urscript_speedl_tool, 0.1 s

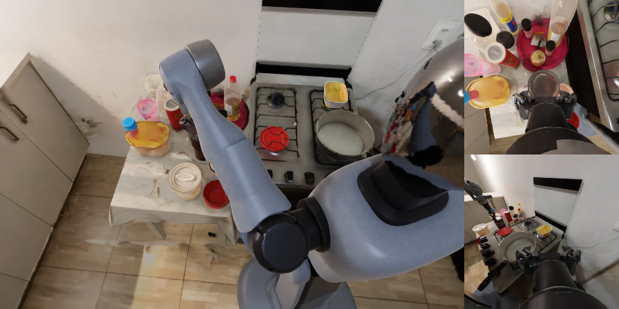R 618 730 653, -54 59 60, 74 -1 67, 102. L -130 933 672, 2 99 12, 96 1 -27, 99. Camera 1113, 0 85 52, 100 0 0

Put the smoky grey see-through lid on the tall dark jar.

speedl(in_tool([0.000, 0.000, 0.000, 0.00, 0.00, 0.00]), a=5) # right
rq_move(0) # right
speedl(in_tool([-0.006, -0.006, 0.018, 0.00, 0.18, -0.02]), a=5) # left
rq_move(20) # left
